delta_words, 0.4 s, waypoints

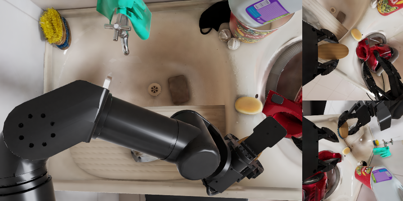R 267 734 0, -66 65 38, 58 13 80, 67. L 129 769 -67, 31 95 4, 64 -17 -75, 67. Camera 850, -16 98 10, 99 16 0

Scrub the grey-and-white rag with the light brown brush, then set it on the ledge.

R right 25 up 3 away 10 tipaway 1 cw 2 tipright 1 open 1 L right 24 down 13 near 1 cw 1 tipright 1 close 41
